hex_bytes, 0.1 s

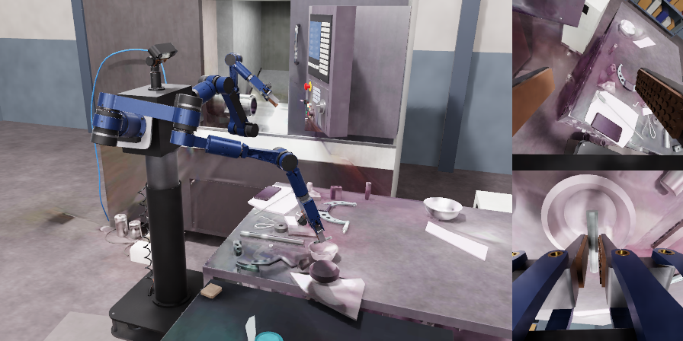R 235 788 1453, 39 92 10, -26 1 97, 9. L 107 462 2238, 72 64 -28, -1 -40 -92, 75. Camera 866, 0 34 94, 100 0 0

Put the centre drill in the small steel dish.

8017F97FF800800800FFF800800800800800800028
